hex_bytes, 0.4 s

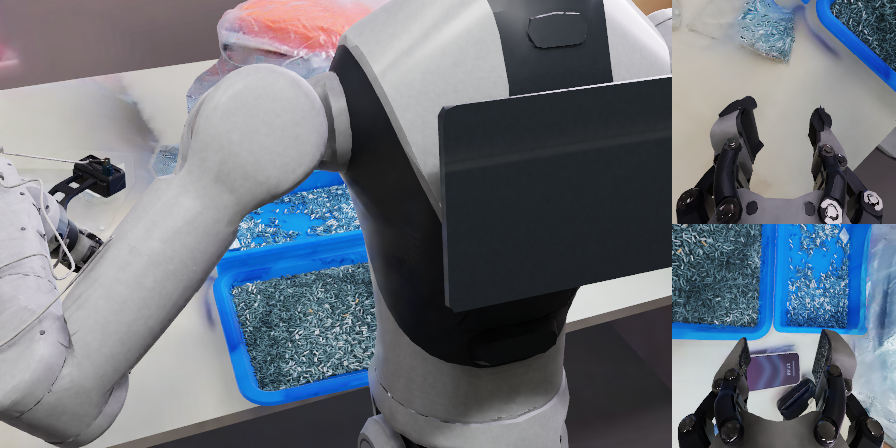R 170 720 1158, -71 71 3, -30 -34 89, 67. L -331 744 935, 27 80 54, 84 7 -53, 49. Camera 902, 0 58 81, 100 0 0

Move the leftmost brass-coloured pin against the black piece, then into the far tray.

96E7A49A7A187FF4D49D163A8B686D6E272796AAA5
